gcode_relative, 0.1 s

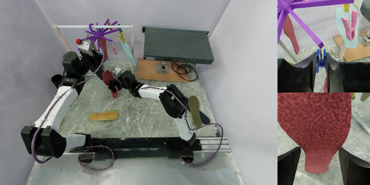R 392 169 132, 47 84 -28, 87 -50 -5, 67. L 425 204 361, 91 -40 -1, -40 -91 0, 14. Camera -123 6 856, 52 -3 -85, -2 -100 2

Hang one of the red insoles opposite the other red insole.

T1 G91 G1 X-0.7 Y-0.3 Z-1.5 A-0.2 B0.1 C0.1 S27.4
T2 G91 G1 X0.0 Y0.0 Z0.0 A0.0 B0.0 C0.0 S0.0
